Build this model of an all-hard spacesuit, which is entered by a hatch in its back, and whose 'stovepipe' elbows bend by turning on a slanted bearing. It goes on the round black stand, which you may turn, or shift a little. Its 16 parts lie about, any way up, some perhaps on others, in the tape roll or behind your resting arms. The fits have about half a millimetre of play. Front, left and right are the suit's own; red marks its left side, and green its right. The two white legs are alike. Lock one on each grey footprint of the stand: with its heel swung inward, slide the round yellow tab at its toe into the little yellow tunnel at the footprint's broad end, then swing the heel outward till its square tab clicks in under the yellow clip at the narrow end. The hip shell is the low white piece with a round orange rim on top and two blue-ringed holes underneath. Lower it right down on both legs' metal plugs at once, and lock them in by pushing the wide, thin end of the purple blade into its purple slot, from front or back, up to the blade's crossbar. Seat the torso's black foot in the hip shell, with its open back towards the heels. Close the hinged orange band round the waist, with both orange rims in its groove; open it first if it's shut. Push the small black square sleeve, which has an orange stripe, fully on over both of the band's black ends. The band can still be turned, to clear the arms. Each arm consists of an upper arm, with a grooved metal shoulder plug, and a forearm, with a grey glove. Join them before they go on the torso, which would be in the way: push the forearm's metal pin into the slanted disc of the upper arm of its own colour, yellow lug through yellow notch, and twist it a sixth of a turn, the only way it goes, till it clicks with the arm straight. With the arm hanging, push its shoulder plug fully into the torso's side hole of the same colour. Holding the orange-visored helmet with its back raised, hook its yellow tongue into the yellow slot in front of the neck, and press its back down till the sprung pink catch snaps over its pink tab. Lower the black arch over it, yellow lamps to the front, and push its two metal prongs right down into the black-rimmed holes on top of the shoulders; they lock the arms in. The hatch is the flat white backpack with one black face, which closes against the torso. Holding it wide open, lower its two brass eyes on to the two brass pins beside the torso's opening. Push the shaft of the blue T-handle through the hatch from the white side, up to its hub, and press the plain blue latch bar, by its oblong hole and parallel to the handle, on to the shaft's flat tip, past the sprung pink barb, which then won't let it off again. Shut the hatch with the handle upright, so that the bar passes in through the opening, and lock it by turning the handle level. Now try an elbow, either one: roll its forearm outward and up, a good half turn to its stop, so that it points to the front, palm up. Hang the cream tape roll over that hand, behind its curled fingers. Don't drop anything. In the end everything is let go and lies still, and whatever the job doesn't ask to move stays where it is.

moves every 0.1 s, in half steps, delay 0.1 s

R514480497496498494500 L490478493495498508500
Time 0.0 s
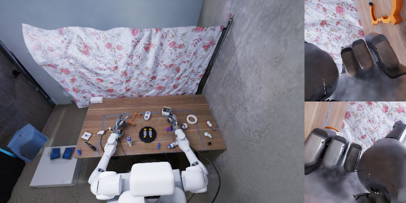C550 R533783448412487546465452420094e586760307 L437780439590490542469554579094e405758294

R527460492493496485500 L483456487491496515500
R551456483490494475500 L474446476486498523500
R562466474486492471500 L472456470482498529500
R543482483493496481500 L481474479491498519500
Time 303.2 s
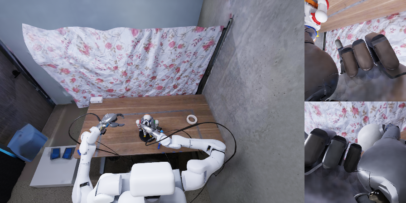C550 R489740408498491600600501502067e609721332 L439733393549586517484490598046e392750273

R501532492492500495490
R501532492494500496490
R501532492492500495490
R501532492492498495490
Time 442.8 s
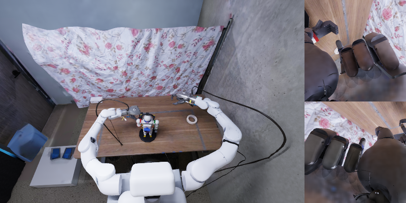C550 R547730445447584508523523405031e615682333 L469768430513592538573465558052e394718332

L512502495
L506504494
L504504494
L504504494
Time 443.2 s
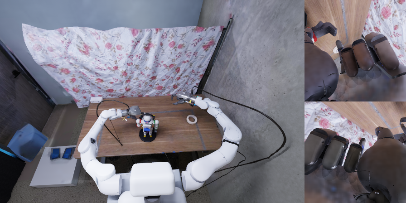C550 R547730445447584508523523405031e615682333 L470768429514591539573464558052e393718332

L502504494
L502504494
L502504496
L502504496
L502504496
L502502498
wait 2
R518520499498504496500 L479488487
R536540498497506490500 L456474475500500498500
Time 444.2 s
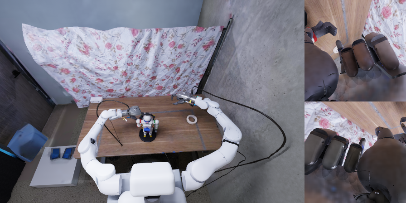C550 R548731445448585508522522405031e615682333 L470768428515591538573464558052e391718329

R548552497495506488500 L442468466504494496500
R548552497497506488500 L440462468507488492500
R546550497497506488500 L448470466507490492500
R548552495497508490500 L455474459507488490500
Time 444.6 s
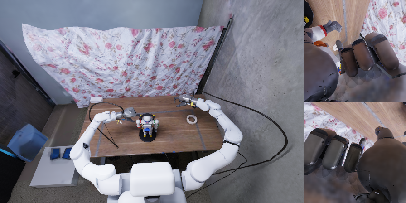C550 R558742444457590508520518404031e617683331 L459762418518590541567458561052e381715315

R550554497497510490500 L457474449509486487500
R550556495495510490500 L456480445509486487500
R547556493495508490500 L462478441509486487500
R548556495497508490500 L468470442511486485500
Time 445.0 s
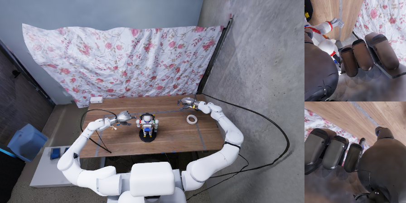C550 R567751444464593508516515402031e618684329 L453757409524585547557449564052e374711300

R550556495497510490500 L470470442511488485500e480452410
R552558496497512490500 L476484440511490485500e494484415
R551558493497512492500 L482492439511492483500
R547558493495510492500 L484490435513492479500e504528408
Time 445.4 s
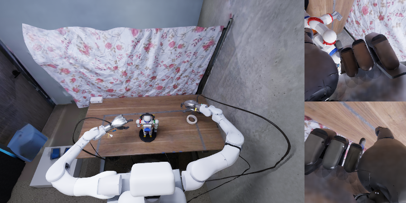C550 R577762444471595509510513401031e619686328 L449753399530579554548439563052e371707285

R549558493495512492500 L484506439510496473500e507548424
R550558495497512490500 L482522445504498468500e510566441
R549558491497512492500 L478538464498498476500
R547558491495514492500 L482508497496500478500
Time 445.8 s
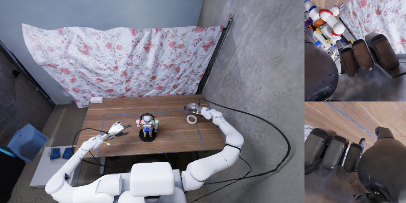C550 R586772443478597509502510401031e619688327 L448757387544570556536429561052e373716276

R551560491493514489500 L481490515489500479500e513550511
R547556493495514490500 L478478525491500481500e517556513
R547558493495516490500 L481472521491498479500
R545560491493516489500 L481472517489496481500
